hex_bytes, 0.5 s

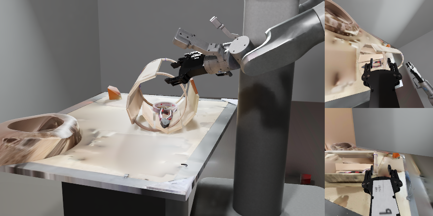R 104 165 1463, -98 18 5, 3 -8 100, 53. L 33 174 1132, -73 27 63, 32 -68 66, 53. Camera 379, 0 24 97, 100 0 0

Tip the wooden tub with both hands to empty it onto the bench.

7807597E27ED8A87DC41F7068AE7DB7858516EE42F
